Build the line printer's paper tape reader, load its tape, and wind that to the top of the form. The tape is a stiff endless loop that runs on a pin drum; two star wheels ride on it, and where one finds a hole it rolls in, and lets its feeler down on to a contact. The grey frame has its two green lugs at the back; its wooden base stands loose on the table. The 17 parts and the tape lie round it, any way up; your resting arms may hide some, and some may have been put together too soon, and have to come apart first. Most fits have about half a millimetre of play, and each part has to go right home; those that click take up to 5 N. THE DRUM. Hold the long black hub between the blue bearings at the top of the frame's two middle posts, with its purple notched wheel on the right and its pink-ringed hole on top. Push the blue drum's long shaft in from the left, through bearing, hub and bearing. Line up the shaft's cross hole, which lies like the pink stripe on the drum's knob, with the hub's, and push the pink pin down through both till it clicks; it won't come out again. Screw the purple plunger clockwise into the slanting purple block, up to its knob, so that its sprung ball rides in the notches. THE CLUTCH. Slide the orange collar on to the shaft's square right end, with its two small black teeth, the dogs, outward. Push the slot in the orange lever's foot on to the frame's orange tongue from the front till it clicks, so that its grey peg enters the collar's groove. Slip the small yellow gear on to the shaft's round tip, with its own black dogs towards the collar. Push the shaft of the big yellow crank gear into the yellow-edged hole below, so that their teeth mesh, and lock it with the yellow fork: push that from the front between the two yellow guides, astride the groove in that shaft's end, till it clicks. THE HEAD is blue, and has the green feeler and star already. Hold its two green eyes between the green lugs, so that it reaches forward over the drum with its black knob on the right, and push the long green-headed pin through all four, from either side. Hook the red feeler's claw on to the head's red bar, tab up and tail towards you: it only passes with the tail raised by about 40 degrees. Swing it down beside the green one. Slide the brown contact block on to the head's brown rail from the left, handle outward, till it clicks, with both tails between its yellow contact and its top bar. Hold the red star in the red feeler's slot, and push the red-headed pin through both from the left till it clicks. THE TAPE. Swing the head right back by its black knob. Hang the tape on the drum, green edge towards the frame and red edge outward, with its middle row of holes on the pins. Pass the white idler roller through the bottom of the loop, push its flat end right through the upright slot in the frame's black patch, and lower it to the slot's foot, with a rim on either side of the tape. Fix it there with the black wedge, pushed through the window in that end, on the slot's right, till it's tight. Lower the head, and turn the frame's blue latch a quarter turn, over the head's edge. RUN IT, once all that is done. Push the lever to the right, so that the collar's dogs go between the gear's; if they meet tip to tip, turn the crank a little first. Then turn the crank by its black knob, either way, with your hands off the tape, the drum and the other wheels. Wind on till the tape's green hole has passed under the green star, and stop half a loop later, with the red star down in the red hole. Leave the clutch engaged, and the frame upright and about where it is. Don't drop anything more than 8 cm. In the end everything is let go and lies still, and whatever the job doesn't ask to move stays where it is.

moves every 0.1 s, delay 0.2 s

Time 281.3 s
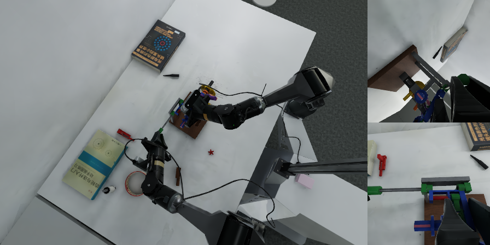C575 R500681312442571540558502581026 L476683288498551586442429541013

L507501509
L505501507
L505501507
L506501507
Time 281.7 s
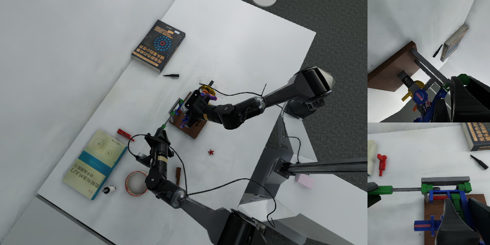C575 R500681312442571540558502581026 L478683291498551586442429541013

L505501506
L506501507
L506501508
L506501507
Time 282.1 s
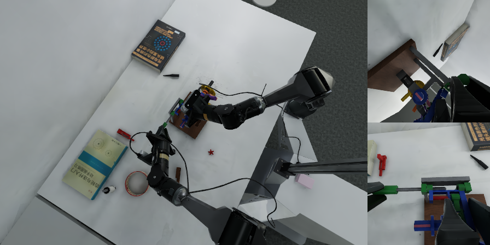C575 R500681312442571540558502581026 L479683292498551586442429541013

L506501507
L506501508
L506501508
L506501508
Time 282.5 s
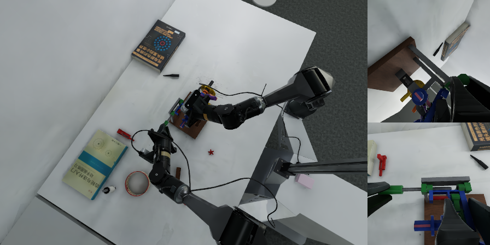C575 R500681312442571540558502581026 L480683294498551586442429541013

L506501508
L506501507
L506501508
L507501509
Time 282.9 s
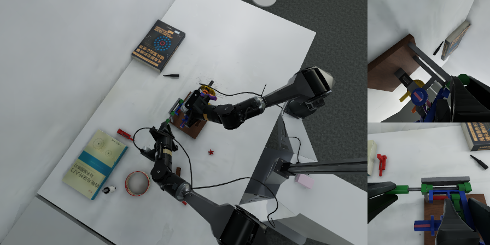C575 R500681312442571540558502581026 L482683296498551586442429541013

L506501507
L505501507
L504501505
L504501505
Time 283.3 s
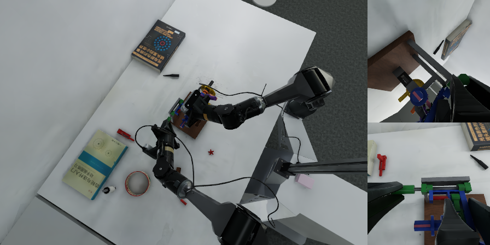C575 R500681312442571540558502581026 L483683298498551586442429541013

L504500505
L504501505
L504501506
L504501506
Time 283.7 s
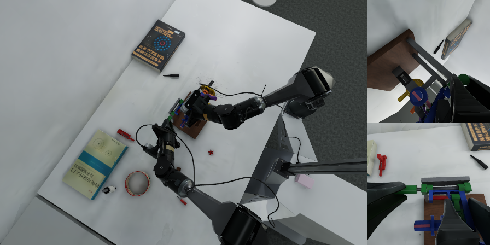C575 R500681312442571540558502581026 L484683299498551586442430540013

L504501506
L504500505
L504500505
L504501505
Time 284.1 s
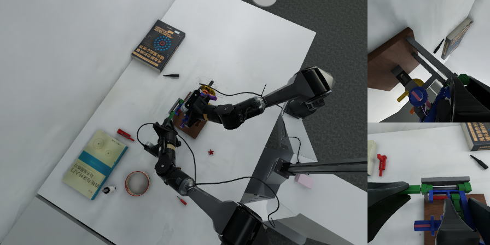C575 R500681312442571540558502581026 L485683300498551586442430540013

L504501505
L504500505
L504500505
L504501505
L504501505
L504500505
L504500505
L504501505
L504500505
L502500501
L500500498
L500500499500500500516
L500500499500500500516
L500500499500500499513
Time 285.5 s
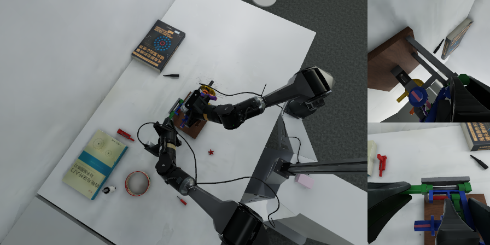C575 R500681312442571540558502581026 L485683300497551586442429540015

hold
hold
hold
hold
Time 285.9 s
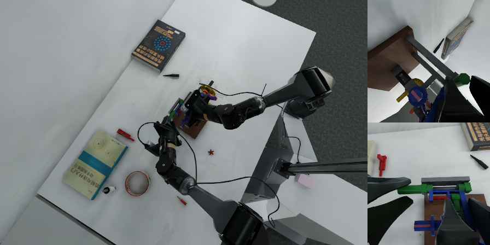C575 R500681312442571540558502581026 L485683300498551586441430540028

L500498495
L500497491
L502494487
L502495484
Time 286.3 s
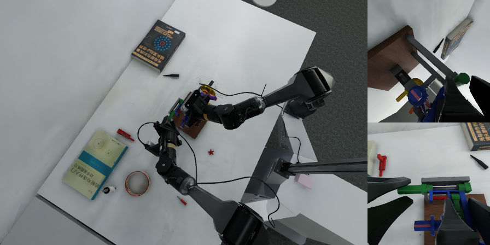C575 R500681312442571540558502581026 L485682300497551586441430540028

L502495484
L502498489
L502499491
L502500491
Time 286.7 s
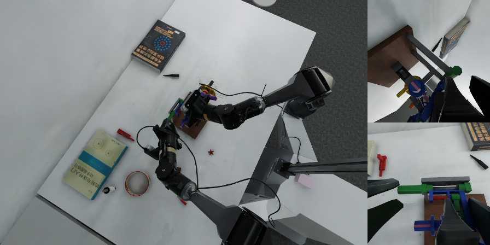C575 R500681312442571540558502581026 L485680296497550586441429539028

L503499490
L502498489
L503498489
L502500492
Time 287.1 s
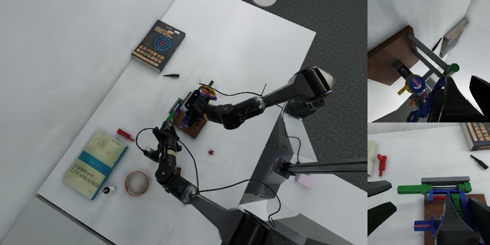C575 R500681312442571540558502581026 L485678294497550586441429539028

L502501494
L502502496
L502502497
L502503497
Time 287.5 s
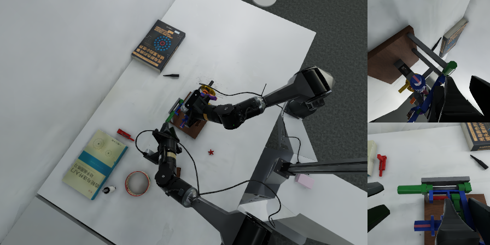C575 R500681312442571540558502581026 L485678292497550586441429539028

L502503498
L502502498
L501501499
hold
hold
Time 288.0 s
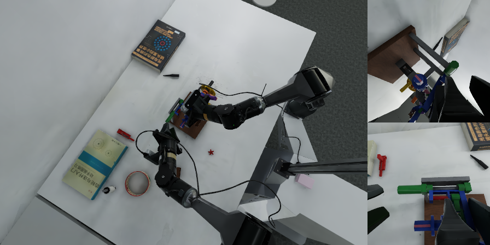C575 R500681312442571540558502581026 L485678292498551586441430540028

hold
R500501500502500503490 L498499493499500501500
R501502500503500505490 L497497486497501502500
R501503501503500506490 L491507482491503507500
R501504501503501506490 L487519481485505511500
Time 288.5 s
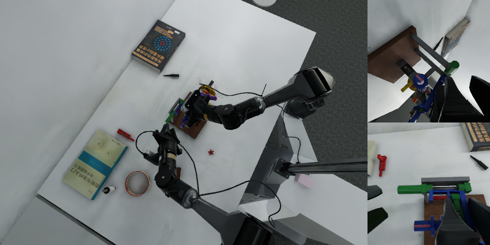C575 R500681312440568541557501582026 L485678289498553585443430542028

R502504500501502504514 L478532483478507518500
R502505500500502502507 L469540484474508523500
R505503498 L458544485472508527500
R507501495 L452542486472509530500
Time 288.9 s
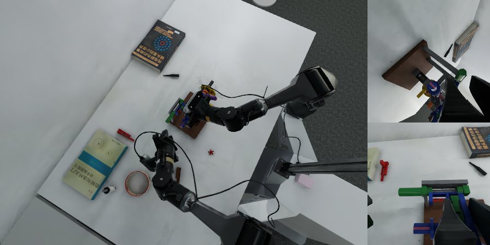C575 R500680313436564543558503582035 L481685284496567574457432559028

R511496492 L449535491473511533500
R515492489 L447529494474513534500
R518489487 L445521500476514536505
R518487486 L444514504477515536505
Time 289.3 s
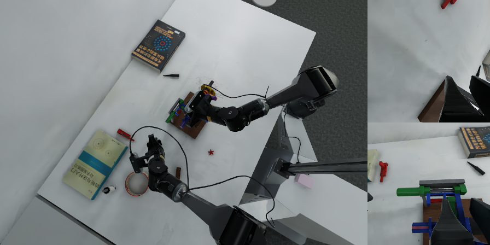C575 R503678312436564543558502581033 L465699278477584550491447585029

R513492490 L444507511479517537500
R509497494 L445501517480518537500
R505501496 L450497523483519535500
R504503497 L456495527485519533500
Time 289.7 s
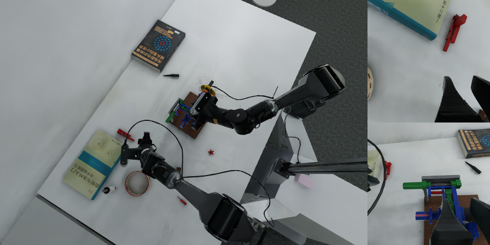C575 R506675309436564543558503581033 L448703280454582536525473593033

R503503496 L463497530489517527500
R503503496 L467499531492515523500
R503502497 L475503526496510515500
R502501499 L481506521498506510500
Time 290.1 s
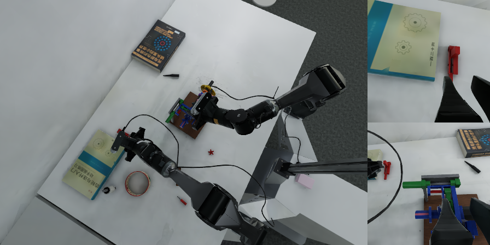C575 R506675309437564543558503581033 L437704286441573534543493590033

L489504515500504506500
L494500512501503504500
L498497511502502503500
L498495510503502503500
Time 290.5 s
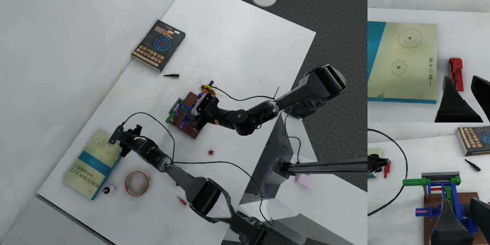C575 R507675309437565543558503581033 L433707288438571534547499588033

L499496510503502502500
L499496509502502503500
L499497508502502502500
L500499506
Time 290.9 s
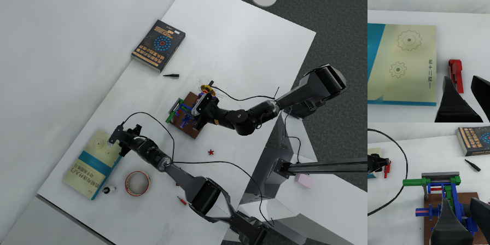C575 R507675309437565543558503581033 L432706290437569536549499587033

L500500503
hold
hold
hold
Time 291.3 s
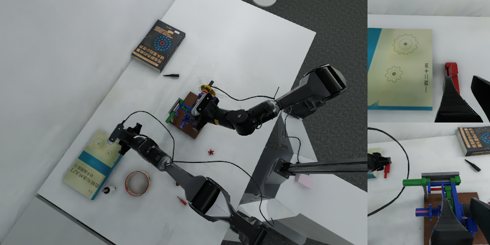C575 R507675309437565543558503581033 L432706291437569537549498587033

L505503506503503502500
L510505513507506503500
L517507516512507508500
L521504515516507512500
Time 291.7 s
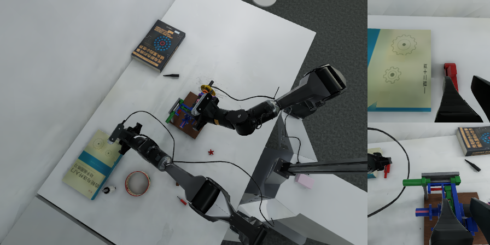C575 R507675309437565543558503581033 L434708293438566542553496585033

L519497501516501519494
L516491488515497523494
L503489478509492524495
L492490475505489521500
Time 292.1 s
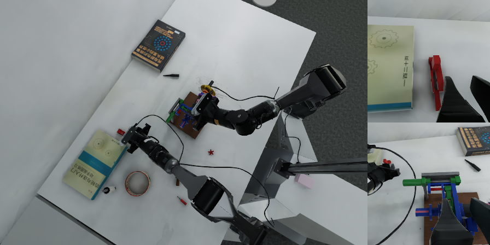C575 R507675309437565543558503581033 L440711294431549553557492582028

L486492485502492513500
L485500496500495506500
L486507503
L484507506
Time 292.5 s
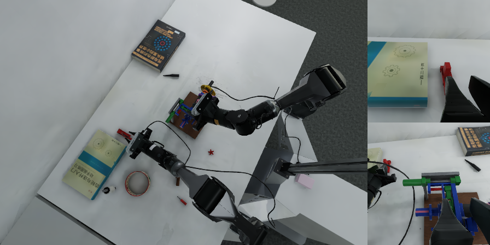C575 R507675309437565543558503581033 L437708290419533548550498586026

L484508507
L484509507
L484510506
L484510506
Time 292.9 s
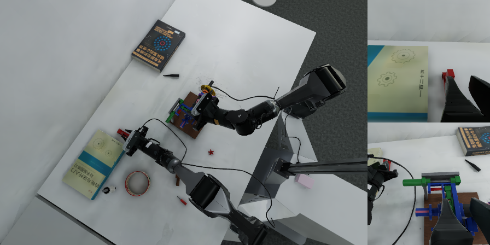C575 R507675309437565543558503581033 L431710294418531548550497587026

L486509504
L489509501
L493507498
L496507496
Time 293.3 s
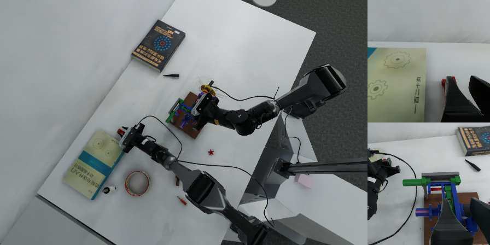C575 R507675309437565543558503581033 L428711297418531548550498586026

L498507495499500498474
L498507495499500498474
L499507496499500498487
L499508496
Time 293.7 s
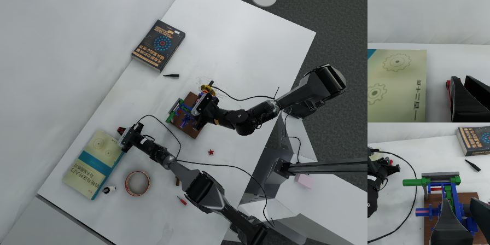C575 R507675309437565543558503581033 L427711297418530548550497587000

L499507496
L500507496
L500507497
L500506497
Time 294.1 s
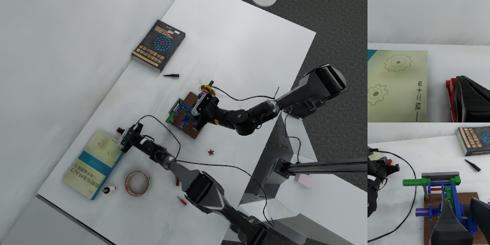C575 R507675309437565543558503581033 L427711296418530548550497587000

L501506498
L501506498
L501505498
L501505499
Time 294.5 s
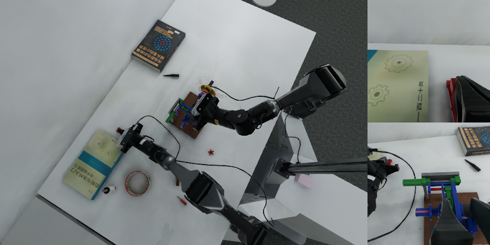C575 R507675309437565543558503581033 L426711296418531548550497587000

L501505499
L501504499
L501503499
L500503499
L500503499
L500503499
L500502499
L500502499
L500502499
L500502499
L500499499
L500497500
L503496498500500500523
L507495496500500500523
L511495495500500500527
L514495497500501500513
L514488501502501502507
L510481503504501505500
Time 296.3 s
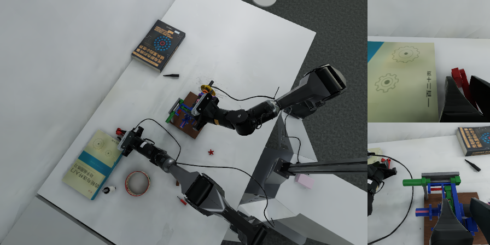C575 R507675309437565543558503581033 L429716292419537546549498587033

L507476505504501506500
L506476506504501507500
L506477506504501507500
L505478506504501507500
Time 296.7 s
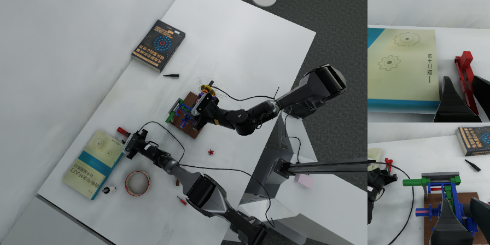C575 R507675309437565543558503581033 L433717289420539545548497588034

L503478508504502507500
L501477510504502506500
L501477511504502506500
L500477511503502506500
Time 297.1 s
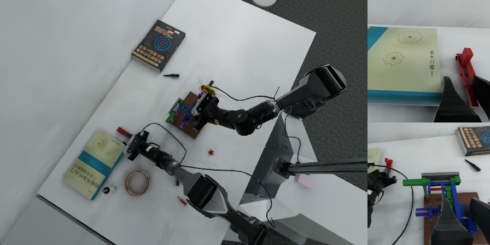C575 R507675309437565543558503581033 L433717288419538545548497588034

L500477510503502506500
L500478510503501506500
L500480509503501505500
L499484506503500504500
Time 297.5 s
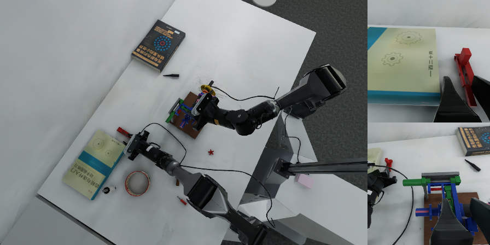C575 R507675309437565543558503581033 L434716289419537546549498587034

L498489503502500503500
L497494501
L498497500
L498498500
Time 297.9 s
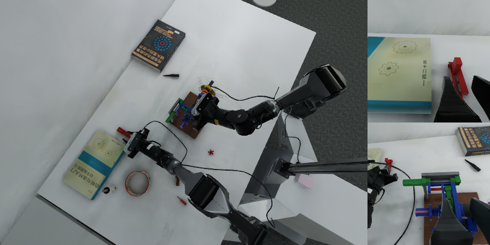C575 R507675309437565543558503581033 L434712290419533547550497587034

hold
hold
hold
hold
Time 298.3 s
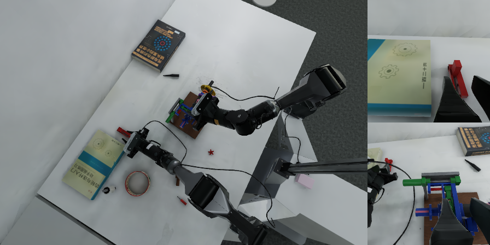C575 R507675309437565543558503581033 L434712291418533548550497587034

hold
L495500505500501500500
L491498510500502501500
L491501510
L493508509
L493513507497501498500
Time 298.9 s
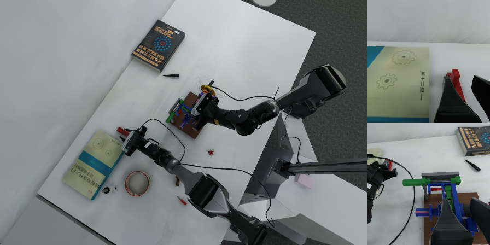C575 R507675309437565543558503581033 L431708293418529549550497586034

L493514505497501498500
L494514504497501498500
L496513502498500498500
L496512502498500497500
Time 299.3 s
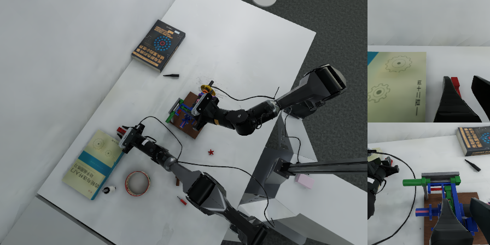C575 R507675309437565543558503581033 L428709296418529550551498586034

L495512503498500497500
L494512502498500497500
L497512500
L499512499499500497500
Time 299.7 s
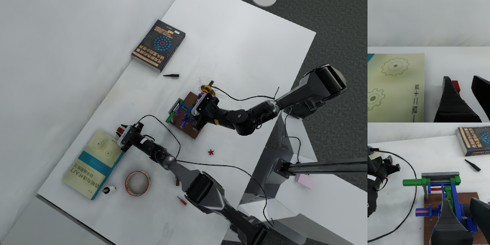C575 R507675309437565543558503581033 L427710298419529550552499585034

L500511498499500497466
L500511498499499497466
L500511497499499497480
L500510498
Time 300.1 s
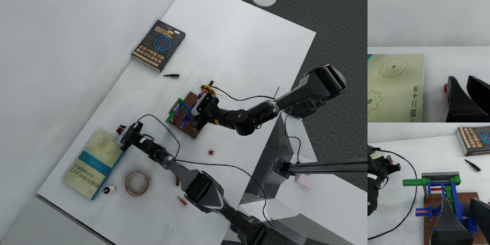C575 R507675309437565543558503581033 L426710298419529550552499585001

L500509498
L500507498
L501507498
L501506498
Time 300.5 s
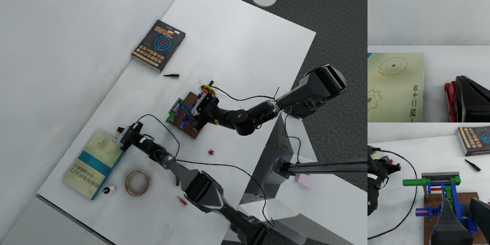C575 R507675309437565543558503581033 L426711298419530550552498585000

L501506498
L501506498
L501506498
L501505498
L501505499
L501505499
L501504499
L501504499
L501504499
L501504499
L500504499
L500503499
L500503499
L500503499
L501503499
L500503499
L500503499
L500502499
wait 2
L500501499500500500530
L500501500500500500530
L500502500499500500522
L500502500
L502502503
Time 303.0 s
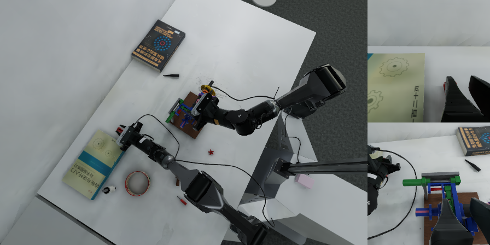C575 R507675309437565543558503581033 L426710297418530549551499586030

L503499504
L505498508
L511494504
L517491500
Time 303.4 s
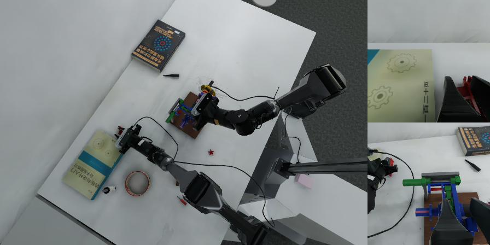C575 R507675309437565543558503581033 L425713295418532548551500586030

L514492499
L511486497502501502500
L509484496502501503500
L509483495502501504500
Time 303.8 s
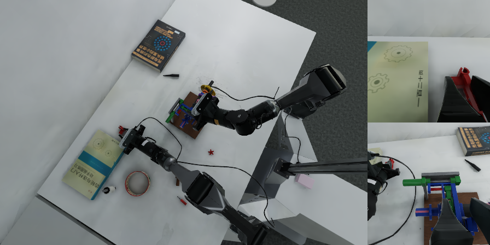C575 R507675309437565543558503581033 L430714294420535548550497586030

L507482497501501505500
L505481498501501505500
L505480498501501505500
L504480498502501506500
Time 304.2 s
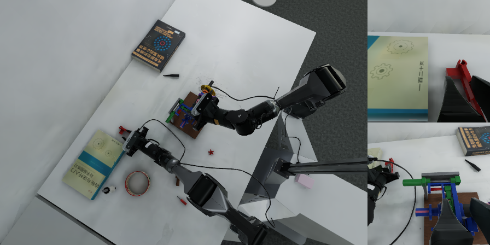C575 R507675309437565543558503581033 L434714292420536548550497586030

L504478498502501506500
L501478500502501506500
L499478502502501506500
L497478503502501506500
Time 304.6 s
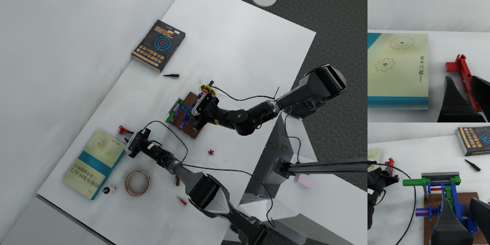C575 R507675309437565543558503581033 L436714290420537548551497586030

L496478504502501506500
L496478504503501506500
L496478504502501506500
L496479503502500506500
